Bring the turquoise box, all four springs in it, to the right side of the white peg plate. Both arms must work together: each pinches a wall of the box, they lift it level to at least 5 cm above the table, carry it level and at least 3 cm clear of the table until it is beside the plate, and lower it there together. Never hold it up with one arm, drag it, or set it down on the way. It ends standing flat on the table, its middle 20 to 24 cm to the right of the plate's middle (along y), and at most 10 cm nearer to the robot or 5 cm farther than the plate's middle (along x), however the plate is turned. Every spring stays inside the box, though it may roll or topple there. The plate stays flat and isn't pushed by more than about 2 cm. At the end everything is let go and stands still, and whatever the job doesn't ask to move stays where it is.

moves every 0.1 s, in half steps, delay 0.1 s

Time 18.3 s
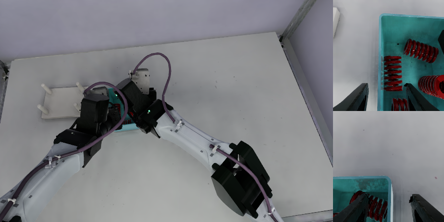C566 R474673348479566572598515514043 L453672329500576566599489512043

R540424461488502484500 L474422454484496512500
R553438441490500486500 L467456431482496512500
R554438431493500491500 L463494416478496511500
R555454425497498495500 L460530412476498513500
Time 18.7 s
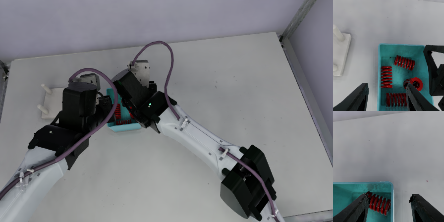C566 R476662346480567572598515514043 L453650327502570571598486511043

R548470430498498498500 L458558409474498513500
R536496446 L462578426472498514500
R522514455497498495500 L467584443472498514500
R513520465495498493500 L471582464474496515500
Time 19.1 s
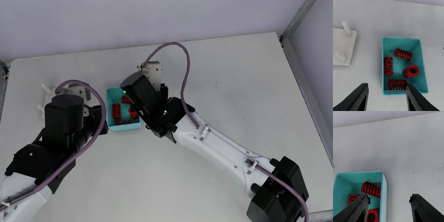C566 R483653340478565573597518513043 L451645317504568573598484510043

R511522467493496491500 L472580472474496515500
R508514471493496491500 L473574478476496515500
R508514469493496491500 L472570480476496515500
R510516469493496491500 L472570480476494515500
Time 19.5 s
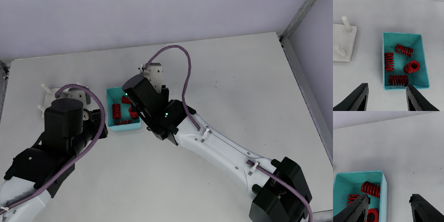C566 R483654339477564574597519513043 L451646316505569572598484510043

R511516467491496489500 L472570480476494515500
R511516467491496489500 L472570480476494515500
R511514467491496489500 L472570480476494515500
R511514467491496489500 L472570480476494515500
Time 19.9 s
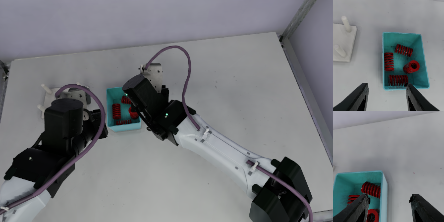C566 R483654339477563574597519513043 L451646316505569572598484509043

R510514469491496489500 L472570480476494515500
R511514467491496489500 L474568480478496515500
R512516469491496489500 L476562485480496513500
R514518472491498489500 L483548490484498512500
R514522474491498489500 L488530496489498509500
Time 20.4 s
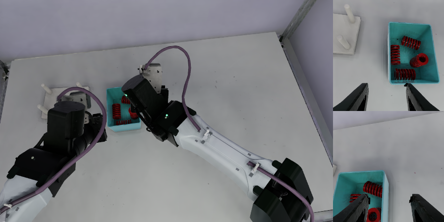C566 R483653339477563574597519514043 L449652313502574567598487512043

R514520474491498489500 L490524497493498509500
R514520474491498489500 L490524499493498507500
R511520475491498489500 L490522499493498507500
R511520475491498489500 L492522499493498507500
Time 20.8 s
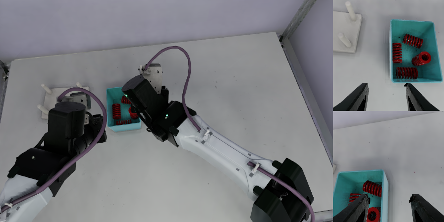C566 R483654339477563574597519514043 L449652313501574567599488512043

R513518476491498489500 L492522499493498507500
R511518475491498489500 L492522499493498507500
R511518475491498489500 L492522499493500507500
R511518475491498489500 L492522499493500507500
R511518475491498489500 L494520499493500505500
R513518476491498489500 L494516499495498505500
R511518477493498489500 L494514499495498505500
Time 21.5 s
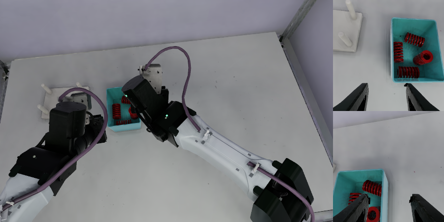C566 R483654338477564573597519514043 L449653313501575566599489512043

R513514482493498491500 L494514499495498505500
R512512487495500493500 L494514499495500503500
R512512489495500493500 L496514499
R511510491497500494500 L496514499
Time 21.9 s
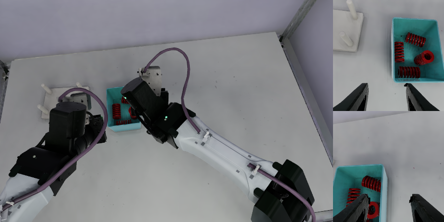C566 R483655337478565572597518514043 L448653313500575566599489512043

R511510491497500494500 L496514499
R511510491497500494500 L496514499
R511510491497500494500 L496514499
R511510491497500494500 L498514500
R509508493497500495500 L498512500
R507506495 L500506498
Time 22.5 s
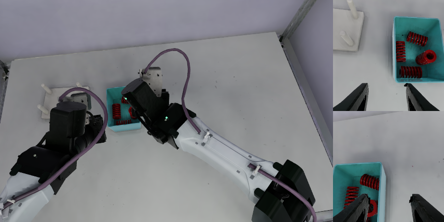C566 R484655336478566572598517514043 L448654313500576565599490512043

R504504499
hold
hold
hold
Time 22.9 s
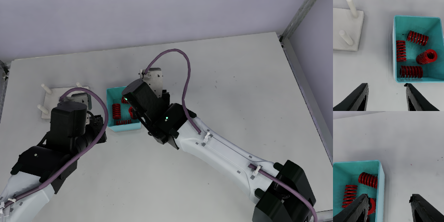C566 R484656336479567571598516514043 L448654313499576565599490512043

hold
hold
hold
hold
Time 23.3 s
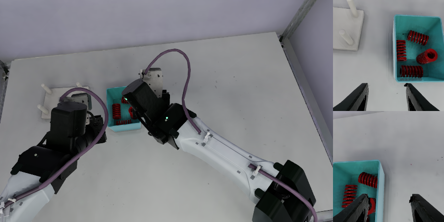C566 R484656336479567571598516514043 L448654313499576565599490512043

done
